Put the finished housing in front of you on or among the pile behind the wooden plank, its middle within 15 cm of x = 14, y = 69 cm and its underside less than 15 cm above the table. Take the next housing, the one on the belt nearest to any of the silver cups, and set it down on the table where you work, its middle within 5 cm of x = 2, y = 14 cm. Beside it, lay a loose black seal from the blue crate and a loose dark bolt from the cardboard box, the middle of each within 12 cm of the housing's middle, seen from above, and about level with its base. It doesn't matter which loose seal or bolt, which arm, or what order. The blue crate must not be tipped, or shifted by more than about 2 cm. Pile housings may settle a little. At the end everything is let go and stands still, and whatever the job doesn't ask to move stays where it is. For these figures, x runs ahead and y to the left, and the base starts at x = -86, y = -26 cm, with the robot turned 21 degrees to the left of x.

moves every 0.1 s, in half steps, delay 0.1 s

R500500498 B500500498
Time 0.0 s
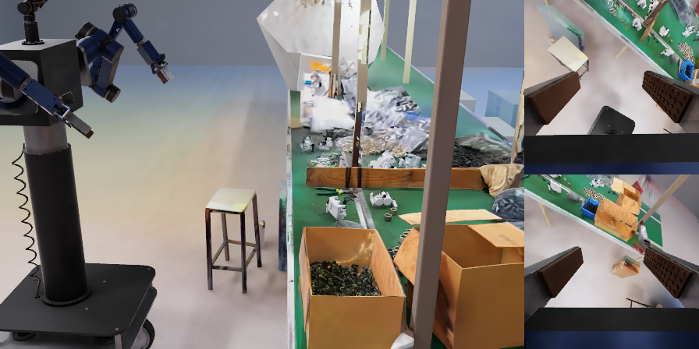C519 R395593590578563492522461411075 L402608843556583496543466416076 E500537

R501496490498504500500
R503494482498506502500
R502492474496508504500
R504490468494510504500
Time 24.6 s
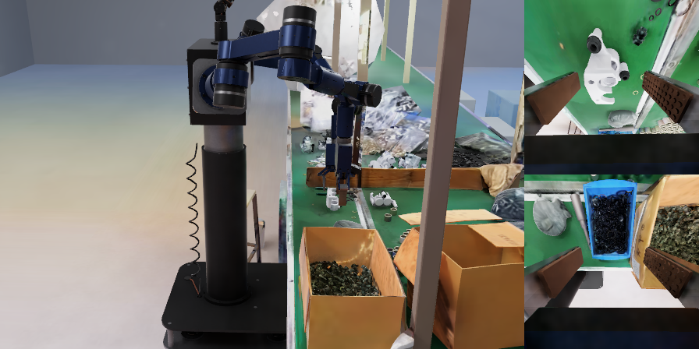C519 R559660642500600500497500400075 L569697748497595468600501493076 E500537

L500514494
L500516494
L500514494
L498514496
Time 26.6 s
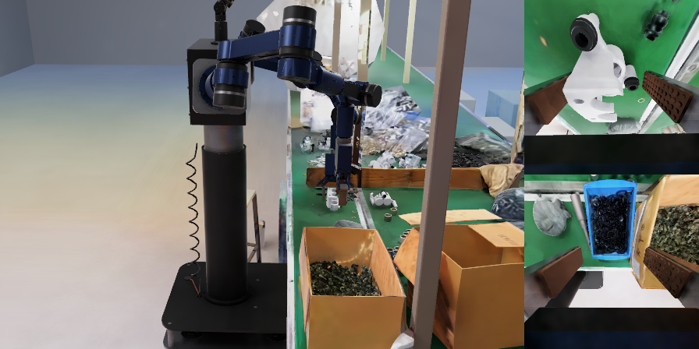C519 R559660642500600500497500400075 L569705745497595468600501494076 E500537

L500504498
L500506500
hold
L500500500500498500460
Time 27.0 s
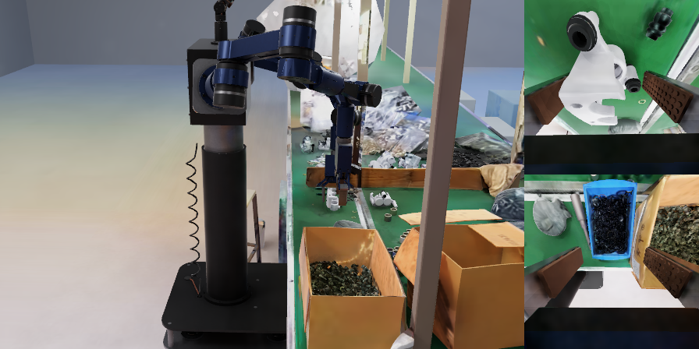C519 R559660642500600500497500400075 L568706745497595468600501494076 E500537

L500500498500498500460
L500500500500500500460
L500500500500500500460
L500500500500500500460
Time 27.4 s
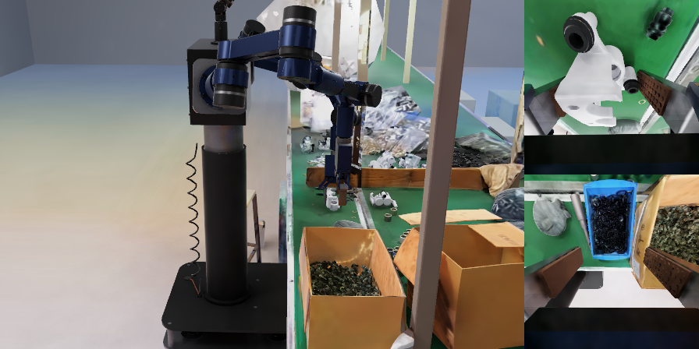C519 R559660642500600500497500400075 L568706745497595468600501494063 E500537

L500500500500500500460
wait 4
L500492506
L501468526500496500490
L500438548500494500490
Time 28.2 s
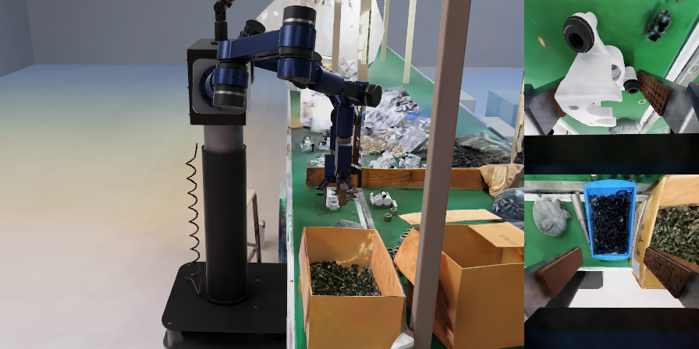C519 R559660642500600500497500400075 L568703747498595468600501495063 E500537

L496414566500492498490
L484400577500490498490
L471394579500492500490
L462400575500492500490
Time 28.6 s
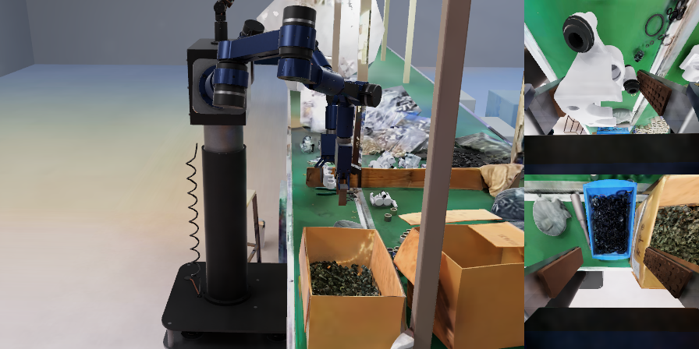C519 R559660641500600500497500400075 L564684761499595468600501501063 E500537

L458414565500492498490
L460434547500492498490
L475462529
L492486510
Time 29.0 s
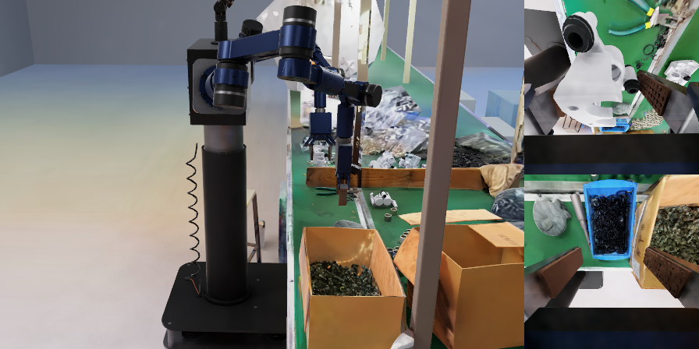C519 R559660642500600500497500400075 L555670772501595468600500506063 E500537

hold
hold
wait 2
L504498508500498500490
L519492531500492502490
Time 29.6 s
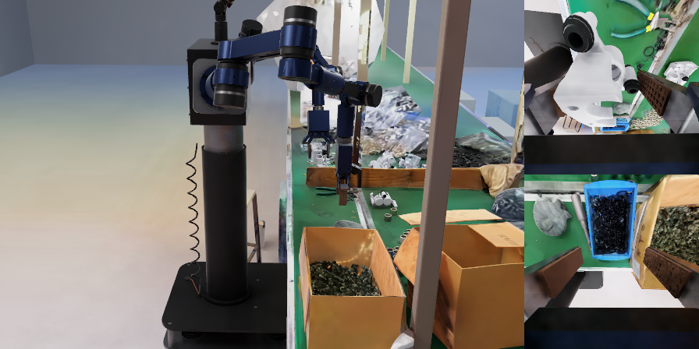C519 R559660642500600500497500400075 L555669773502595468600500507063 E500537

L536484563500484502490
L549476589500476502490
L553470608500472502490
L554462620500470500490
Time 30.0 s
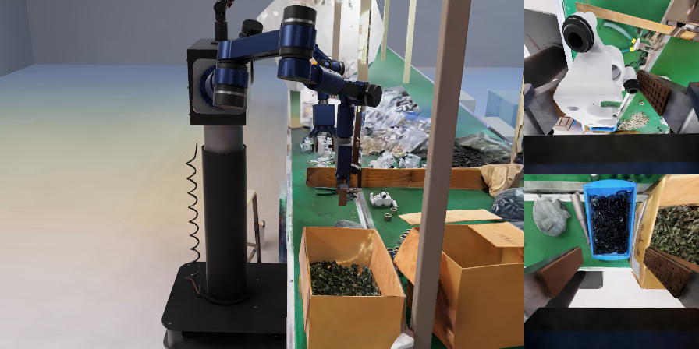C519 R559660641500600500497500400075 L565664789505595468598502521063 E500537

L550456624498468498490
L546452621496466498490
L536452613496468496490
L527456597498474496490
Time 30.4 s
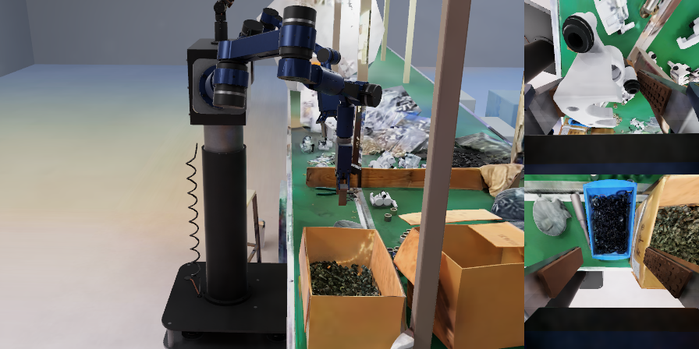C519 R559660642500600500497500400075 L574655814514594468591501542063 E500537

L518466575498480496490
L511478544498488496490
L505492518
L502500504
